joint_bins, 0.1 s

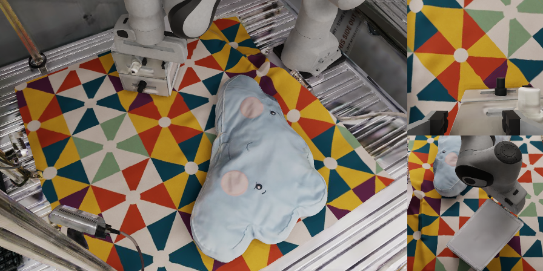R joints -10 12 1 -132 0 145 -13, 522 -88 182, 1 0 -100, 75 -66 1, 51. Camera 706 544 869, -25 -44 -87, -88 48 1

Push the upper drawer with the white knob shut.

129 122 128 132 128 118 129 162
